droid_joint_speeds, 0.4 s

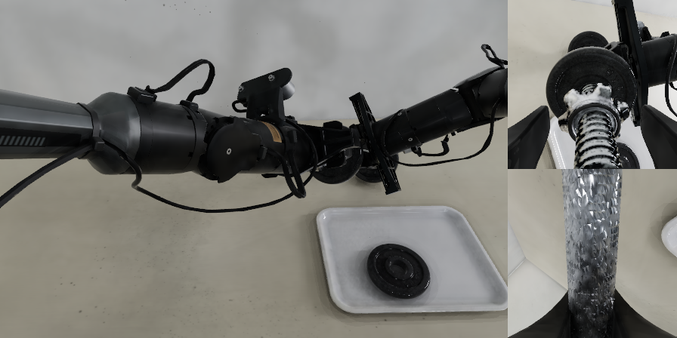R joints -2 123 -83 65 63 20, 447 -146 116, 17 78 -61, -79 -26 -55, 22. L joints -46 111 -75 -10 0 -25, 385 -102 181, 57 -61 -55, -37 -79 49, 74. Camera 7 -10 487, 75 0 -66, -2 -100 -2

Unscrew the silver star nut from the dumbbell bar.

[0.00, 0.00, 0.00, 0.00, 0.00, 0.00, 1.00, -0.03, 0.00, -0.08, 2.67, 0.16, 2.61, 0.25]
